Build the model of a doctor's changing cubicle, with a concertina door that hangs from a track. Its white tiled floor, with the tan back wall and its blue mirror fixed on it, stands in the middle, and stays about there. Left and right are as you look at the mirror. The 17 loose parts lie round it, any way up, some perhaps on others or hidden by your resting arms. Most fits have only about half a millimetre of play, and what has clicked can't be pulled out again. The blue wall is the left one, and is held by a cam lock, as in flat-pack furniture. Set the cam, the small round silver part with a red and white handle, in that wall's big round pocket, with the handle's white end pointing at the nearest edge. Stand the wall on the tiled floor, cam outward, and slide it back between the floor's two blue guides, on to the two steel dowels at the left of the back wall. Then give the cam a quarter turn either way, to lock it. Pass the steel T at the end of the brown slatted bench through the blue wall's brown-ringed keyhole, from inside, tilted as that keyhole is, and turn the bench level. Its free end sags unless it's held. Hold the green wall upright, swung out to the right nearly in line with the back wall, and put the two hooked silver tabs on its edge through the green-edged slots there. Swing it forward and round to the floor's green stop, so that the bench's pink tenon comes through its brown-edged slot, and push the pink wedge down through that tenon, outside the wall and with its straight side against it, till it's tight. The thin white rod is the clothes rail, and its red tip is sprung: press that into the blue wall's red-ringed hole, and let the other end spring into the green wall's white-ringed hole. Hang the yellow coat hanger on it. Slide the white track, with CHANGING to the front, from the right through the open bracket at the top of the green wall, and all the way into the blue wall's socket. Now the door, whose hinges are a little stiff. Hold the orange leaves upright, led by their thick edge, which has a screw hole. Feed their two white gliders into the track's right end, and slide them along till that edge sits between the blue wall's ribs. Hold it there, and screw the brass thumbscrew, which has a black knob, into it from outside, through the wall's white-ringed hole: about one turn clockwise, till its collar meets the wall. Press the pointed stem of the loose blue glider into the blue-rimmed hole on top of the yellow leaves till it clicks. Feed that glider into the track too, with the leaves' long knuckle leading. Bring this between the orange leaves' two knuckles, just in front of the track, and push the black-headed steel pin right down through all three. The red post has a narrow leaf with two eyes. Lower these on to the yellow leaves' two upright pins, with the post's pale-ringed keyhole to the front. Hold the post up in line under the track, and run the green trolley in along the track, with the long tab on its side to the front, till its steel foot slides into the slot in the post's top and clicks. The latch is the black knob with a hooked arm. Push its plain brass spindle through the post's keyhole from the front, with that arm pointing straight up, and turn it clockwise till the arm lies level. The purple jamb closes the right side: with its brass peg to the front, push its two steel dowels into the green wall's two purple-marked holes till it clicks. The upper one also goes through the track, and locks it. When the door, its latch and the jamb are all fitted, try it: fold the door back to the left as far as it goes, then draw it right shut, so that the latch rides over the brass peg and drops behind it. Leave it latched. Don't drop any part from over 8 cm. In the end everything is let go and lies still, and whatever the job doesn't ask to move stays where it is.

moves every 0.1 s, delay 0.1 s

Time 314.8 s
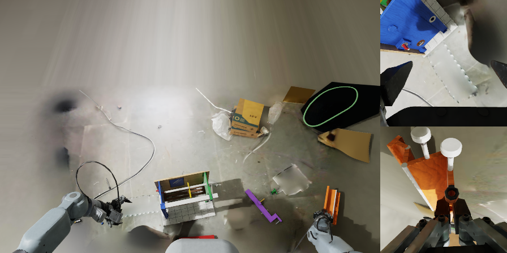C560 R677876337548569554413533536005e635745253 L424824322549587511456535417100e363707245

R471489502501510512496 L531487507508513505500
R475490505502507509496 L528487507506510503500
R473490505501507509496 L528487507506511503500
R469489502501510512496 L529487508508514505500
R475489505501506509496 L528487507506510503500
